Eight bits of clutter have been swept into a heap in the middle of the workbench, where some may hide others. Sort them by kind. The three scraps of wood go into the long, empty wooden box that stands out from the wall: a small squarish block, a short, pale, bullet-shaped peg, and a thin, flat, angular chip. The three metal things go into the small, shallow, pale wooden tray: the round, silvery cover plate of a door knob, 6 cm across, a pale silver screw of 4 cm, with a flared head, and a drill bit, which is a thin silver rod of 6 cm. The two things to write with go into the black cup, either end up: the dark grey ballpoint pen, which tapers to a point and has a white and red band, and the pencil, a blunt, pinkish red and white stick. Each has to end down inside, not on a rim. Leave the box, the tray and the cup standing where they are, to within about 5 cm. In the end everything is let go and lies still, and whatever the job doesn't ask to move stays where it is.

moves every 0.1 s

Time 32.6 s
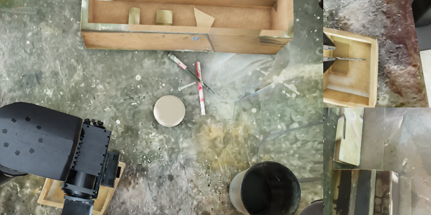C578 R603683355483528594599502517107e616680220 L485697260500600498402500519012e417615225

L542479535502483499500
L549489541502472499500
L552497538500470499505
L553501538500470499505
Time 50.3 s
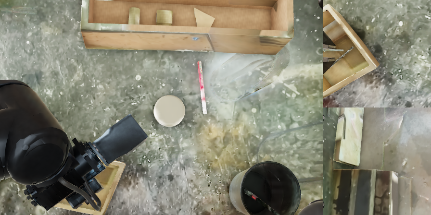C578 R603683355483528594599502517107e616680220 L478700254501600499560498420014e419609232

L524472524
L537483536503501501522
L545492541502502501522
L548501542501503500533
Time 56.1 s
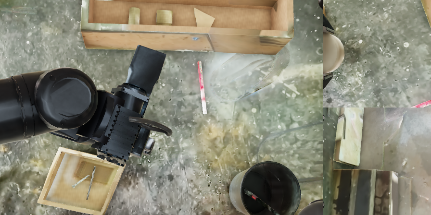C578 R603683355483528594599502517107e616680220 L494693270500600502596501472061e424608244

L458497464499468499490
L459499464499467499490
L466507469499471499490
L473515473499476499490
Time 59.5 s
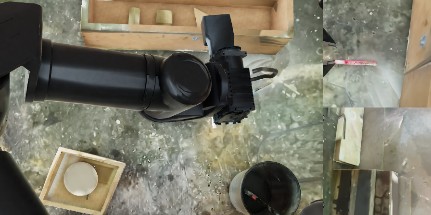C578 R603683355483528594599502517107e616680220 L537702289500600502600500509022e455621275

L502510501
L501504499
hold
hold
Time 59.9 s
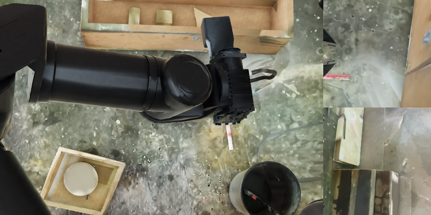C578 R603683355483528594599502517107e616680220 L537704289500600501600500509022e456622275

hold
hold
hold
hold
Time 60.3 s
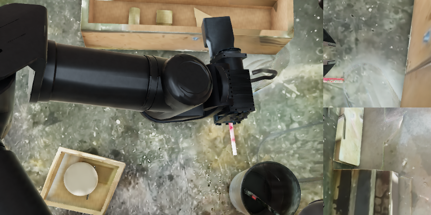C578 R603683355483528594599502517107e616680220 L537704289500600501600500509022e456622275

L509500503
L519500507
L525499508
L525498509
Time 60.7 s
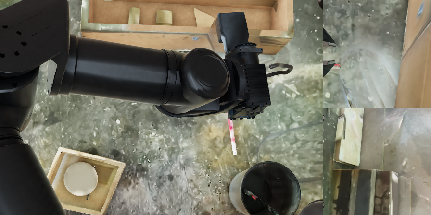C578 R603683355483528594599502517107e616680220 L544704292500600501600500509022e462623278

L519499507500499500500
L513499505
L505499502
L502499501
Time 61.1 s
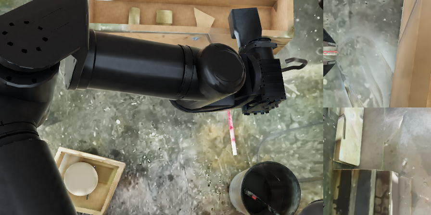C578 R603683355483528594599502517107e616680220 L549704293500600502600500510022e467624280

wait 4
L500502500
L500505500
L500506500
L500508499
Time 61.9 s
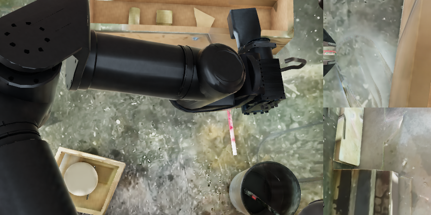C578 R603683355483528594599502517107e616680220 L549705294500600501599500510022e468624280

L500508499
L500507499
L500506500
L499507500
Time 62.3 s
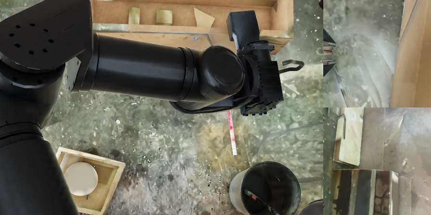C578 R603683355483528594599502517107e616680220 L549708294500600501599500510022e468625280

L499507500
L500507499
L500506499
L500500500
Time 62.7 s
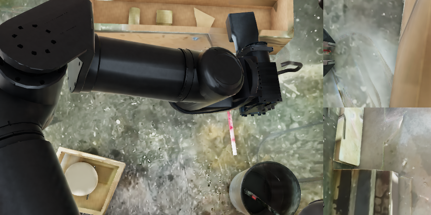C578 R603683355483528594599502517107e616680220 L549709294500600502600500510022e468626279

hold
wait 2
L500500500500500500478
L500500500500500500478
L500501500500500500489
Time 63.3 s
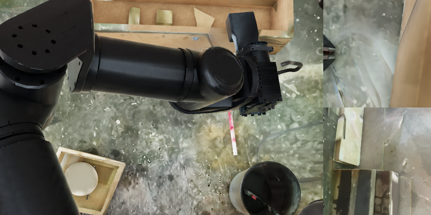C578 R603683355483528594599502517107e616680220 L549709294500600501600500510006e468626280

L500501500500500500494
L500501500500500500494
L500501500500500500494
L500493500
L500485500
L500469502
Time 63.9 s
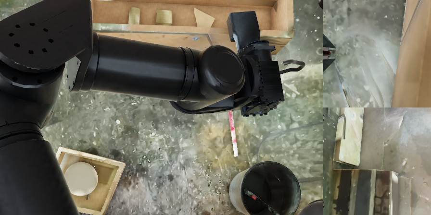C578 R603683355483528594599502517107e616680220 L549705293499600500600501510006e468625280

L500459503
L501472504
L501490503
hold
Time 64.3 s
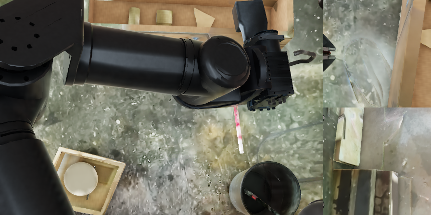C578 R603683355483528594599502517107e616680220 L549697293500600501600500510006e466621280

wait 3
L500489501504504498494
L501480502507509495494
L502463502512517491494
L501451502516522489494
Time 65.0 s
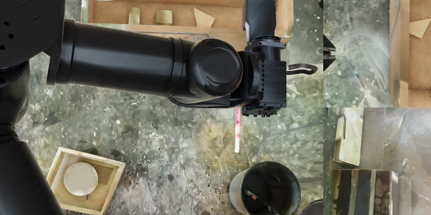C578 R603683355483528594599502517107e616680220 L549689293507599510600493496006e461616279

L503445498518524488494
L505444494519524487494
L509447483519525487494
L511451475519525487494
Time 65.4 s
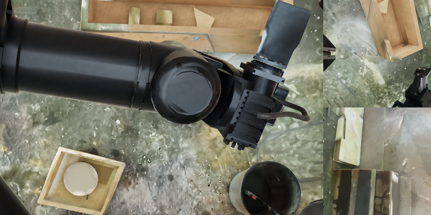C578 R603683355483528594599502517107e616680220 L552665289535588531586483453006e449606273

L515461464519525487494e482499488
L517469458519525487494e487507491
L520481449517526488494
L520487448517526488494
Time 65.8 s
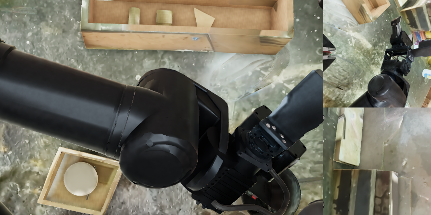C578 R603683355483528594599502517107e616680220 L559654275559572538564488424006e444607270

L519493449515524489494
L517496452514522490494e503527500
L512507459509517493494e505532500
L508516468504511495494
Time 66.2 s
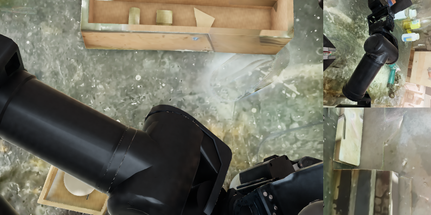C578 R603683355483528594599502517107e616680220 L567653257579553530535501406006e445617269

L501531479501505498494
L496541486
L493544491497500502494
L493542494497500502494
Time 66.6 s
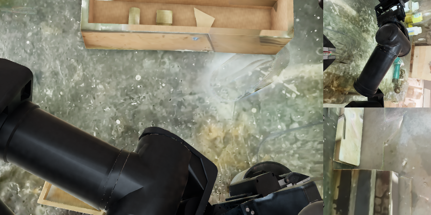C578 R603683355483528594599502517107e616680220 L567667253581551529532502405006e443628264

L495534495e491523482
L495528496e492519484
L497521497
L497519498
